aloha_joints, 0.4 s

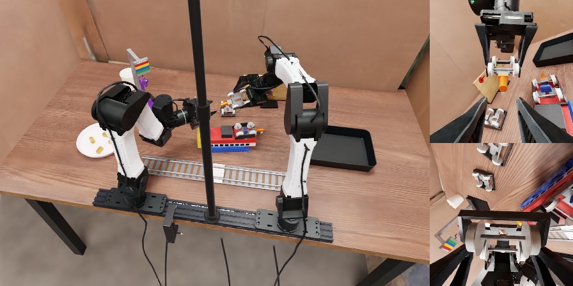R joints 14 107 94 -59 -41 67, 381 -42 195, 9 69 -72, -70 -47 -54, 64. L joints -16 92 20 71 41 32, 327 53 181, 58 -82 0, -71 -50 -50, 33. Camera -472 -96 919, 65 11 -75, 17 -99 0
[-0.275, 1.606, 0.349, 1.241, 0.707, 0.551, 0.37, 0.253, 1.866, 1.632, -1.032, -0.707, 1.171, 0.72]

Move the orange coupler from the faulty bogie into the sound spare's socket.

[-0.365, 1.720, 0.451, 1.259, 0.620, 0.549, 0.36, 0.253, 1.866, 1.632, -1.032, -0.707, 1.171, 0.26]
